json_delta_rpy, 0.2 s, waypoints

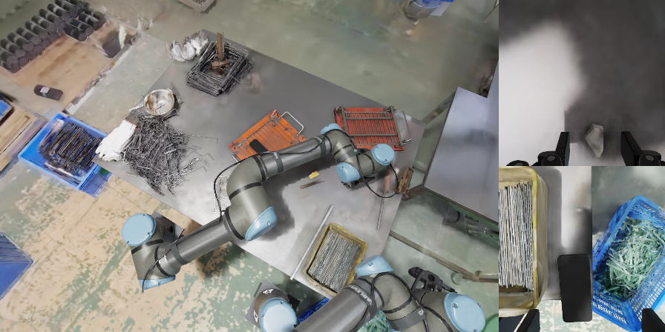R 237 -569 206, 0 0 -100, 0 -100 0, 88. L 630 -342 25, 0 0 -100, 52 -85 0, 49. Camera 88 -125 1150, 32 18 -93, 50 -86 0

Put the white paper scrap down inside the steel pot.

{"right": {"position": {"x": 0.0, "y": 0.0, "z": -0.1}}, "left": {"position": {"x": 0.0, "y": 0.0, "z": -4.2}, "rotation": {"roll": 0.1, "pitch": 0.0, "yaw": 0.0}}}
